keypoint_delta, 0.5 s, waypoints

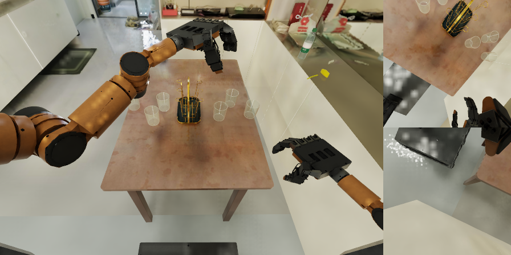R 400 656 373, -15 99 -6, -31 -10 -95, 105, tips -94 -59 160, -143 -170 148, -120 -193 145, -37 -91 42, -19 -109 35. L 106 328 611, 44 89 -12, 18 4 98, 105, tips -94 60 159, -143 172 147, -119 193 145, -37 91 43, -18 109 35. Base. Head 0 49. Camera 799, 1 74 67, 100 -2 0

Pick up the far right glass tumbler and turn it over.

R500500500499500496501500504t501500500i500500500m501501500r500500500l500500499 L500500500499500495501500504t500500500i501499500m501499500r500500500l500500500 B526501501
